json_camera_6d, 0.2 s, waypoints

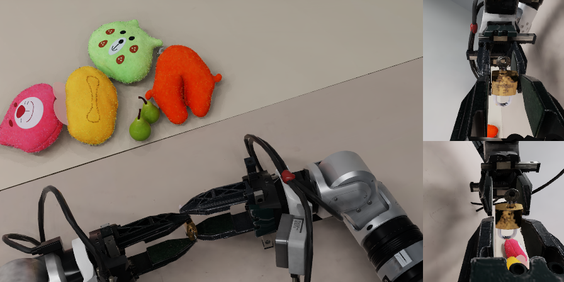R -20 84 614, -97 24 -3, -18 -80 -57, 24. L -29 94 603, 93 -32 19, 17 81 57, 25. Camera 682, 0 -47 -88
{"right": {"position": [-0.020, 0.084, 0.614], "rotation": [0.158, 0.550, -0.820, -0.184, -0.799, -0.572], "gripper": 0.024}, "left": {"position": [-0.029, 0.094, 0.603], "rotation": [0.334, 0.492, -0.804, 0.169, 0.808, 0.565], "gripper": 0.025}}

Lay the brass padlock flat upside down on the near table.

{"right": {"position": [-0.019, 0.083, 0.615], "rotation": [0.150, 0.548, -0.823, -0.184, -0.802, -0.568], "gripper": 0.000}, "left": {"position": [-0.030, 0.094, 0.602], "rotation": [0.334, 0.492, -0.804, 0.169, 0.808, 0.565], "gripper": 0.040}}
